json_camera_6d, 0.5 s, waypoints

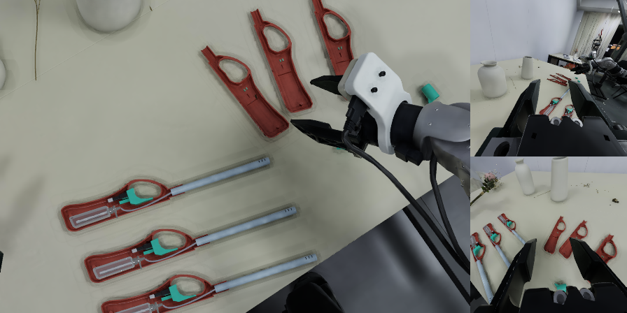R 84 -58 756, -82 -25 52, 46 -83 32, 49. L -246 87 637, 57 -81 14, 80 51 -31, 45. Camera 827, 0 -22 -97
{"right": {"position": [0.084, -0.058, 0.756], "rotation": [-0.349, -0.498, -0.794, 0.456, -0.831, 0.320], "gripper": 0.049}, "left": {"position": [-0.246, 0.087, 0.637], "rotation": [-0.176, -0.288, -0.941, 0.805, 0.509, -0.306], "gripper": 0.045}}

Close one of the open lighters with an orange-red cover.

{"right": {"position": [0.138, -0.080, 0.824], "rotation": [-0.223, -0.734, -0.642, 0.894, -0.417, 0.166], "gripper": 0.048}, "left": {"position": [-0.191, 0.064, 0.587], "rotation": [-0.558, -0.086, -0.826, 0.645, 0.580, -0.497], "gripper": 0.044}}
